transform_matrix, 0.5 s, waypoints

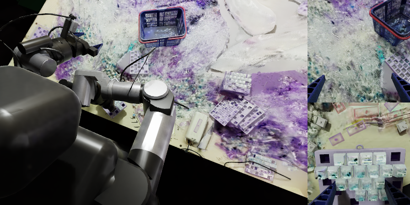R 226 61 69, 16 -8 -98, -44 -90 0, 71. L 438 212 220, 81 -14 -57, -16 -99 2, 103. Camera 125 -218 925, 20 9 -98, 38 -93 0
right matrix: 0.887 -0.435 0.157 0.226 -0.428 -0.900 -0.079 0.061 0.176 0.003 -0.984 0.069; gripper: 0.071
left matrix: 0.565 -0.164 0.808 0.438 -0.081 -0.986 -0.143 0.212 0.821 0.016 -0.571 0.220; gripper: 0.103

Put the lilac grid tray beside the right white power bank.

right matrix: 0.972 -0.157 0.173 0.200 -0.154 -0.988 -0.027 -0.127 0.175 -0.001 -0.985 0.070; gripper: 0.060
